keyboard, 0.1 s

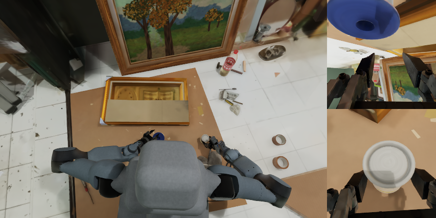R 342 1384 287, -42 72 55, 79 0 61, 62. L -52 1246 308, 52 61 60, -78 4 63, 44. Camera 1446, 0 93 37, 100 0 0

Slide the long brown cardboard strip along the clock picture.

R> x41 L> a3 f2 w13 k1 q1 j1 x40
